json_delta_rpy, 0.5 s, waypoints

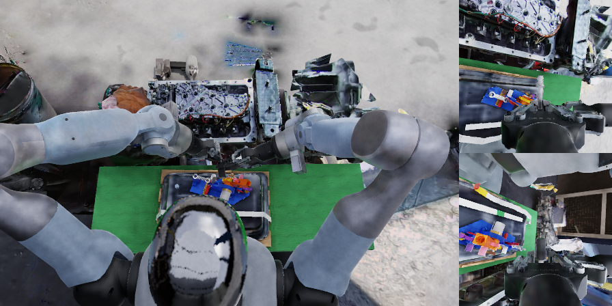R 324 -8 762, -20 84 -51, -12 49 86, 28. L 353 3 764, 11 -49 -86, 19 -84 50, 11. Camera -28 -38 1726, 38 1 -92, 6 -100 1

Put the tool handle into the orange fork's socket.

{"right": {"position": {"x": 0.8, "y": -6.7, "z": 3.6}, "rotation": {"roll": 0.0, "pitch": 0.0, "yaw": 0.1}, "grip": 0.28}, "left": {"position": {"x": -2.1, "y": 0.8, "z": -1.0}, "grip": 0.00}}
